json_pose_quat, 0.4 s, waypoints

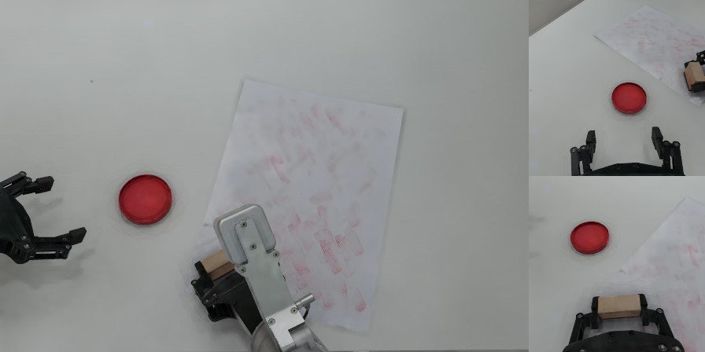R 512 106 25, 71 42 -56, 51 -86 0, 45. L 557 291 64, 50 -68 -55, -80 -59 0, 69. Camera 271 59 722, 45 1 -89, 1 -100 0
{"right": {"position": [0.512, 0.106, 0.025], "rotation": [0.124, -0.852, -0.235, -0.451], "gripper": 0.045}, "left": {"position": [0.557, 0.291, 0.064], "rotation": [0.217, 0.785, -0.395, 0.424], "gripper": 0.069}}

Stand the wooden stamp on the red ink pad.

{"right": {"position": [0.512, 0.107, 0.025], "gripper": 0.000}, "left": {"position": [0.553, 0.299, 0.073], "rotation": [0.217, 0.783, -0.396, 0.427], "gripper": 0.070}}
